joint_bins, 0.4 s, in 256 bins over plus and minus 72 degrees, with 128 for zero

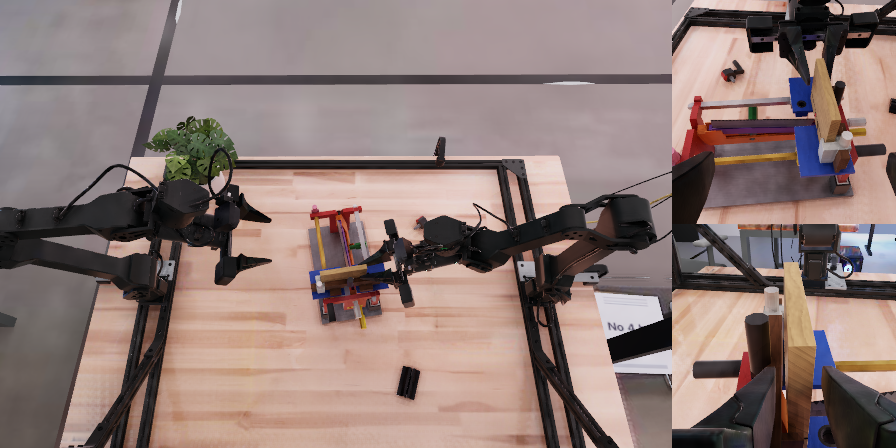R joints -6 88 30 43 -15 -3, 2 -39 167, -15 95 -25, 99 16 0, 21. L joints 6 53 52 -32 1 1, 22 152 281, 6 -85 -53, -100 -7 1, 79. Camera -303 8 1029, 43 1 -90, 1 -100 -1

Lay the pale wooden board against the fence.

125 116 121 122 126 128 70 128 128 128 128 128 128 255
